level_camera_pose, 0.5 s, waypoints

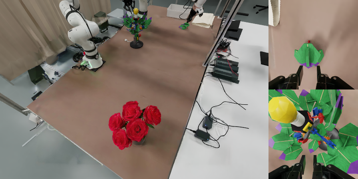R -35 549 1413, 39 86 -32, -92 39 -6, 21. L 657 748 1628, -11 92 37, -26 34 -90, 31. Camera 866, -2 80 60, 100 3 0
R491637603539586468408539494021 L664687657489592537474534410031

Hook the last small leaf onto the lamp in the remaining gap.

L665686659490592538472534410031
